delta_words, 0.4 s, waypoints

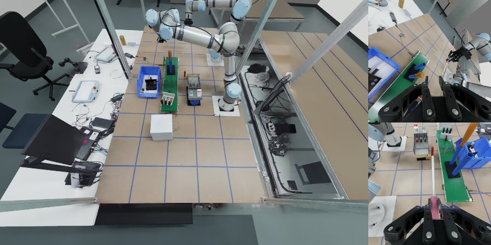R 68 760 1444, -2 89 -46, -100 0 3, 20. L -117 588 1119, 19 73 66, 69 -58 44, 33. Camera 1032, 4 87 49, 100 -5 0

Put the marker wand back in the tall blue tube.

R right 0 close 20 L right 96 down 89 away 102 tipaway 4 cw 18 tipleft 25 open 1
